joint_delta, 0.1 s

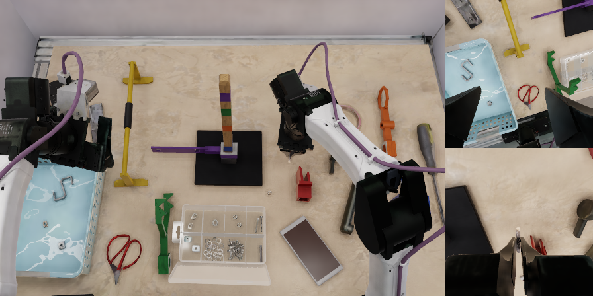R joints 23 119 95 -53 9 31, 388 -149 62, 25 -5 -97, -16 -99 1, 5. L joints 2 84 86 -66 14 13, 312 282 224, 43 -23 -87, -28 -95 12, 89. Camera -7 1 983, 40 2 -92, 0 -100 -2

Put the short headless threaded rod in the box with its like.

R586390400461462583495
